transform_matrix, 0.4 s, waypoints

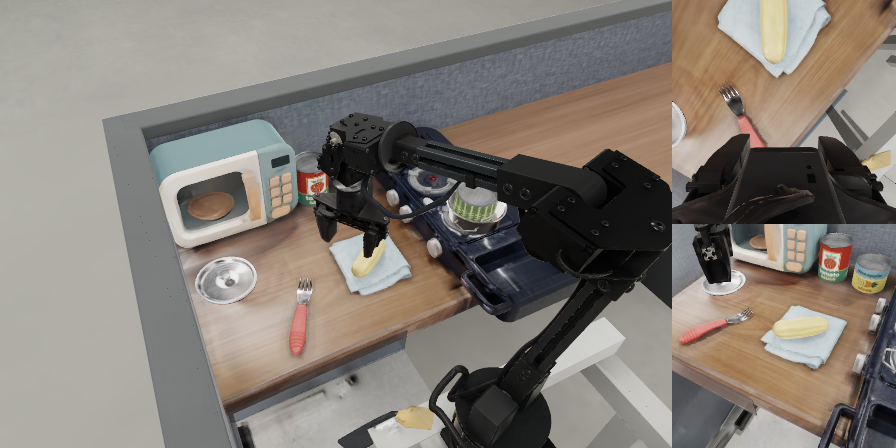R 248 61 155, 1 -1 -100, -80 -59 0, 47. Camera -145 265 621, 64 -30 -71, -43 -90 0
matrix: 0.594 -0.805 0.005 0.248 -0.804 -0.594 -0.010 0.061 0.011 0.002 -1.000 0.155; gripper: 0.047

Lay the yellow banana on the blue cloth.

done
